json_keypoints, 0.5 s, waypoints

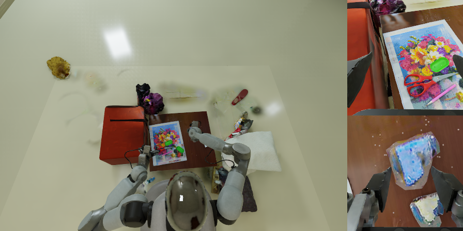R 601 -146 51, 42 -5 -90, -13 -99 -1, 48. L 413 209 244, 80 -12 -59, -16 -99 0, 92. Camera 67 44 1445, 44 -1 -90, -1 -100 1
{"right": {"points": [550.4, -139.7, 159.2, 605.8, -112.1, 50.8, 596.6, -179.8, 50.5]}, "left": {"points": [317.3, 223.5, 314.7, 404.1, 153.4, 243.3, 421.5, 264.2, 243.7]}}

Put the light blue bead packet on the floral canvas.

{"right": {"points": [533.7, 24.9, 151.2, 574.8, 57.2, 42.3, 585.4, 33.5, 42.4]}}
